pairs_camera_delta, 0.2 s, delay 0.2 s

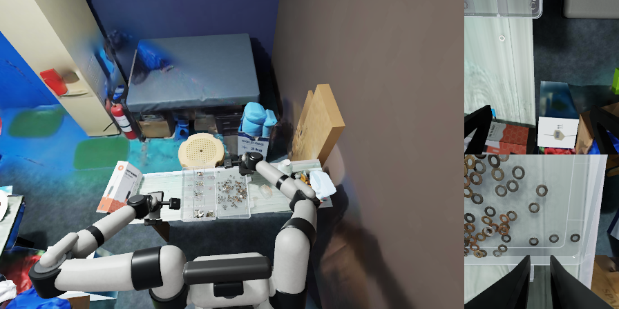R 56 92 1299, -15 53 84, -7 -85 52, 18. L -309 245 1077, 1 52 85, 8 85 -52, 89. Camera 1194, -1 -54 -84

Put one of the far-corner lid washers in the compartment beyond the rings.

R: position x=+3 y=+11 z=+7 rotation rx=-0.9 ry=+0.1 rz=+0.1 grip=-1 | L: position x=+0 y=+0 z=+0 grip=-1
